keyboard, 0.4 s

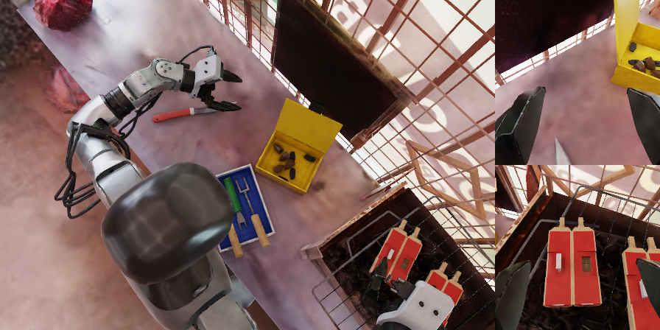R 264 616 -31, 45 55 70, 85 -2 -53, 80. L -24 753 362, 90 43 -6, -4 -5 -100, 64. Camera 867, 0 97 25, 100 0 0

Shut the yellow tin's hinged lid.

R> r1 L> d48 r30 s10 i2 e1 l1 x1
